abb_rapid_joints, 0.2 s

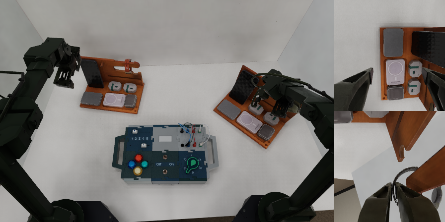R joints -3 18 20 -48 69 -32, 345 -480 161, -19 -68 -71, 83 -49 26, 3. L joints 5 21 -4 6 62 -82, 485 339 220, 18 14 -97, 97 -17 16, 67. Camera -3 -1 871, 46 0 -89, -3 -100 -2
T_ROB_R: MoveAbsJ [-2.8,18.4,20.1,-47.9,69.0,-31.5], vmax, fine, tool0;
T_ROB_R: g_MoveTo 3.1;
T_ROB_L: MoveAbsJ [4.9,21.0,-3.9,5.8,61.9,-81.8], vmax, fine, tool0;
T_ROB_L: g_MoveTo 67.4;

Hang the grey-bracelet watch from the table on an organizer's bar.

T_ROB_R: MoveAbsJ [-2.0,19.1,19.0,-47.2,69.7,-31.5], vmax, fine, tool0;
T_ROB_R: g_MoveTo 0.0;
T_ROB_L: g_MoveTo 68.2;
